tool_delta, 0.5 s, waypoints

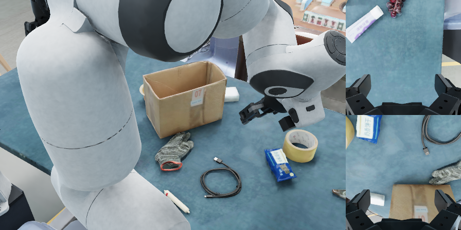R 218 596 720, -21 85 48, -91 1 -42, 85. L -317 503 886, -3 100 -3, -56 -4 -83, 85. Camera 796, 0 64 77, 100 0 0

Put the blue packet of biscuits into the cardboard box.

R600428545518498533500
